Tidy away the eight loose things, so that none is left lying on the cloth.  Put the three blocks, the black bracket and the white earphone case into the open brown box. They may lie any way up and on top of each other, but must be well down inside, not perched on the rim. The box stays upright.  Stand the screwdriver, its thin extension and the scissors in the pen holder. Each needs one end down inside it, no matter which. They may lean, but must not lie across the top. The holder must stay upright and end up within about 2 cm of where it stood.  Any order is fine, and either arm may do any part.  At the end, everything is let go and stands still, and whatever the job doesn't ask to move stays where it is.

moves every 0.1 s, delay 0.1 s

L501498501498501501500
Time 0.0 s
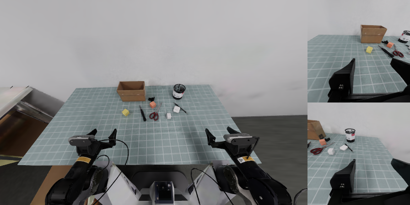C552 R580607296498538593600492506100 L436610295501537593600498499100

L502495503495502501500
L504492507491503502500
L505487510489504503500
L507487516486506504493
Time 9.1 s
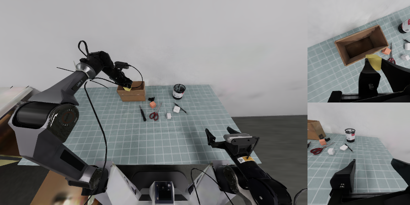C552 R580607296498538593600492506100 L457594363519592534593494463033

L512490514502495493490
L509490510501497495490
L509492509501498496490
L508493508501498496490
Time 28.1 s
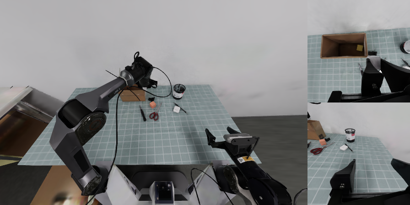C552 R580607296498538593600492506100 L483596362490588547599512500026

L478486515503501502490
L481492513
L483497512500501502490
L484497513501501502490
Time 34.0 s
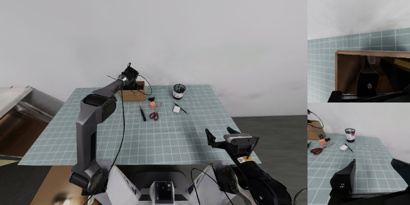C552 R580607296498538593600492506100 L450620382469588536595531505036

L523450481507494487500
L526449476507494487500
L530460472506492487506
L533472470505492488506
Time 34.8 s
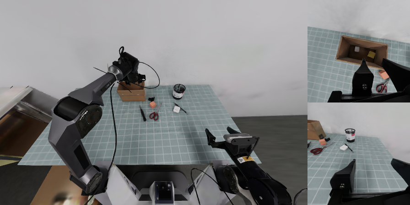C552 R580607296498538593600492506100 L468596368485588545597504525052

L536517472498488491509
L534522474498488492509
L532524476498488492505
L531527480499489493500
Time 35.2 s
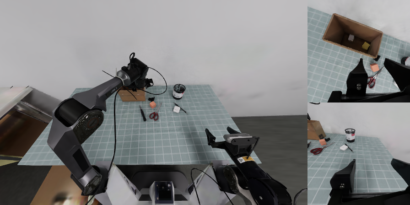C552 R580607296498538593600492506100 L478601360487590540593497537061

L531530482499490493500
L528530485499492495500
L524530487499493496500
L519526489499494497500
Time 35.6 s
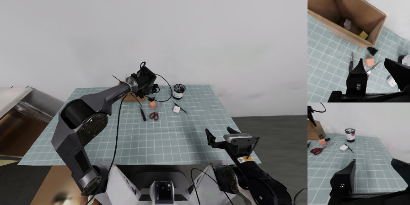C552 R580607296498538593600492506100 L488609354489592538588491548061

L516522491500495497500
L513519492500497498500
L510514494
L508513495500499499500
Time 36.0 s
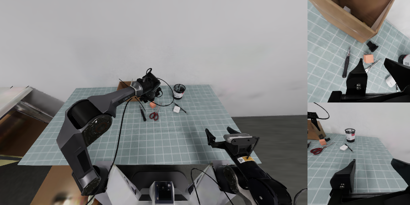C552 R580607296498538593600492506100 L492614352490593537584488553061

L507512495
L507512495500499500500
L508513495500499500500
L507513495500499500500
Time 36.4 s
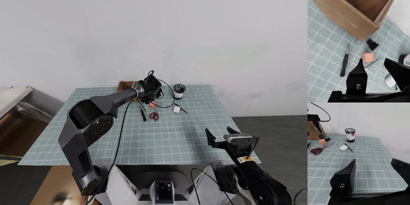C552 R580607296498538593600492506100 L494617351491593536583487555061

L507513495500499500500
L505510496
L504508497
L503506497
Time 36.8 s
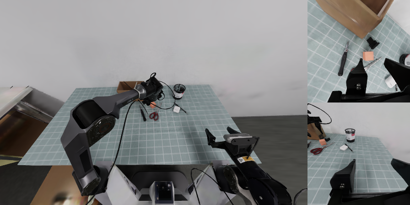C552 R580607296498538593600492506100 L495619350491593536581486556061

L502506497
L502506498
L502506498
L502505498
L502505498
L502505498
L502505498
L502505498
L502505498
L501504498
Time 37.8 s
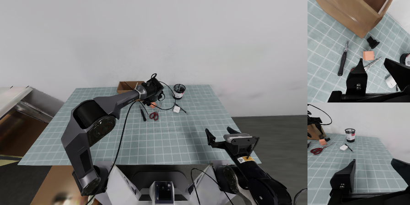C552 R580607296498538593600492506100 L496619350490593536582487556061

L500502499
hold
hold
hold
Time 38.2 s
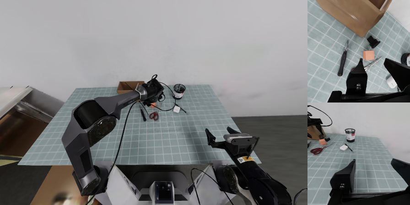C552 R580607296498538593600492506100 L496620349490593536582487556061

L500508503500498500500
L500517506500497500500
L499523508500497499500
L499522509500497499500
L497518508500497500500
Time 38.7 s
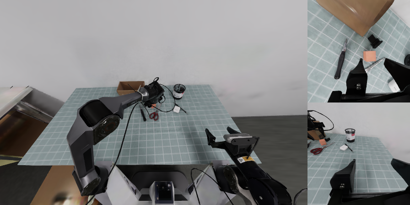C552 R580607296498538593600492506100 L497626350490593536581487557061

L496512507
L496509507
L496507507
L497507507
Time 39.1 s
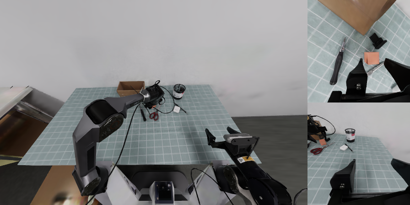C552 R580607296498538593600492506100 L497630351489593535580488558061

L496506507
L496507506
L496507506
L496505506
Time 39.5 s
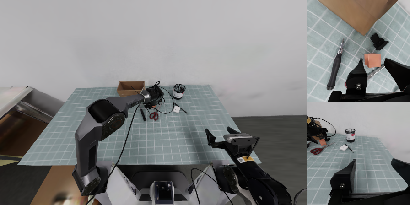C552 R580607296498538593600492506100 L497633353489593535580487558061

L496503504500499499489
L496501503500499499489
L497500503500499500495
L497499502
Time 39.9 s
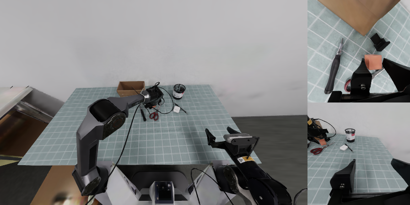C552 R580607296498538593600492506100 L496634353489593536580487558051

L497499502
L496499502
L496499502500499500460
L496499502500499500460
L496499502500499500463
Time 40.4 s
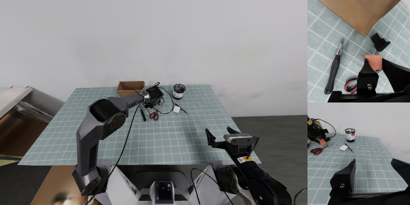C552 R580607296498538593600492506100 L496634353489593536580487558036

L497499502500499500465
L497499502500499500465
L497499502500499500465
L497499502
L497499502
L498499502
L498499501
L498499501
L498499501
L498499501
L498499501
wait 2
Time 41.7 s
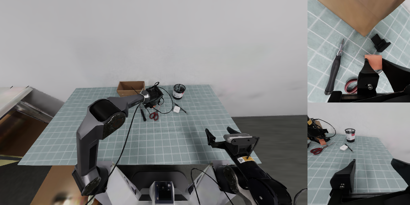C552 R580607296498538593600492506100 L496634354489593536580487559036

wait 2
L501492499
L501484498
L502471496
L502460495
L499449496500502498490
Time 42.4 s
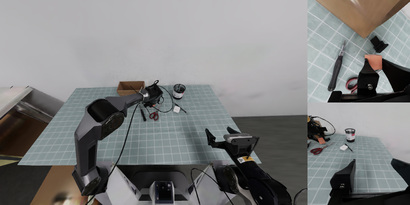C552 R580607296498538593600492506100 L495630354488593536579487560036

L497442496500505498490
L489438500500510497490
L482438504501513496490
L474442511501516495490
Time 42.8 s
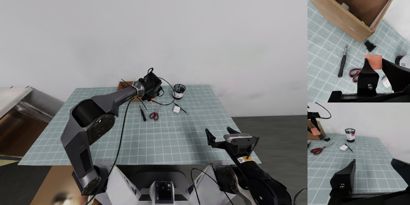C552 R580607296498538593600492506100 L492609354494593537584484553036

L471445516502518495490
L471458520502518496490
L473469521503517497490
L479479520503514497490
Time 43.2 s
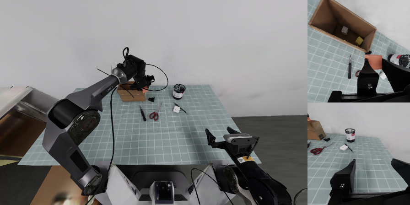C552 R580607296498538593600492506100 L482596360503592539590480539036

L483487518502512497490
L487492517501510498490
L490498515501509498490
L493501512500507499490
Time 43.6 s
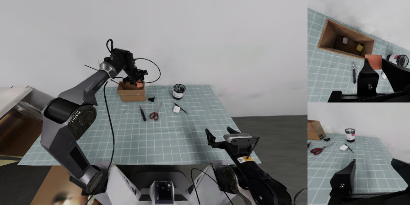C552 R580607296498538593600492506100 L474592367510591540594478527036

L498501507500505499490
L499501507500504499490
L499502506500504499490
L499503506500504499490
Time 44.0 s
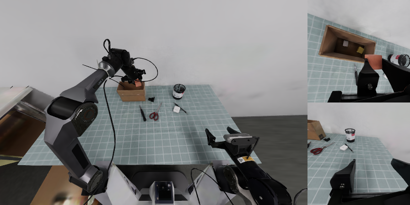C552 R580607296498538593600492506100 L472593369512591540595478523036

L499503506500504499490
L499503507500504499490
L500502507500503499490
L501501505
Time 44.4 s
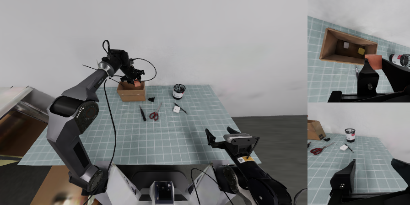C552 R580607296498538593600492506100 L471595371513591539595478521036

L503499502
L504499501
L504498500
L504499500
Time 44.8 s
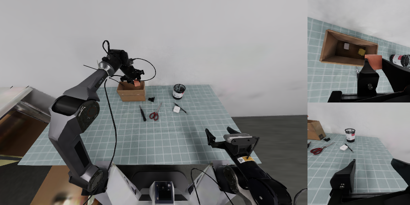C552 R580607296498538593600492506100 L470595372513591539595478520036

L504499500
L504499500
L504499500
L504499500
L503499501
L503499501
L502499500
L502499500
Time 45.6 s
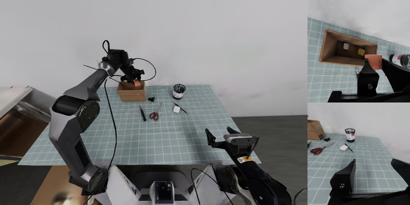C552 R580607296498538593600492506100 L471595372513591539595478520036

L502499500
L502499500
L502499500
L502499500
L502499500
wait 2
